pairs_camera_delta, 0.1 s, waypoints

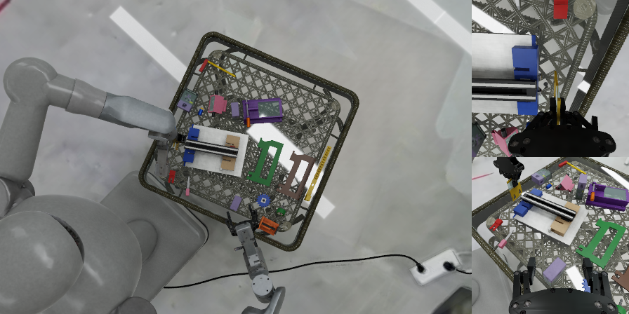R 13 178 1295, -26 -76 60, 95 -31 1, 64. L -208 -57 1417, 2 14 99, -99 -15 5, 3. Camera 1491, 0 -10 -99

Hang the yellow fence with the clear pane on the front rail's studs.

R: position x=+0 y=+0 z=+0 rotation rx=-0.1 ry=-0.1 rz=+0.0 grip=+1 | L: position x=+6 y=+3 z=+6 rotation rx=+1.8 ry=-0.8 rz=+1.6 grip=-3
